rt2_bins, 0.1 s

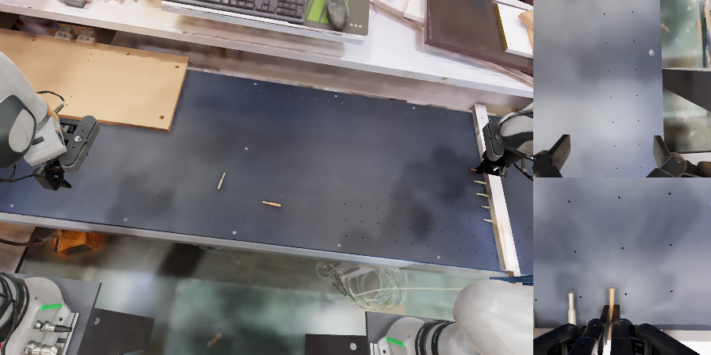R 558 -773 15, 0 0 -100, 100 -8 0, 7. L 314 419 130, 0 -1 -100, -100 9 0, 89. Camera 0 1 838, 46 -6 -89, 9 -99 11

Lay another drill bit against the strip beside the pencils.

0 128 128 128 128 128 128 241 128 128 128 128 128 128 0
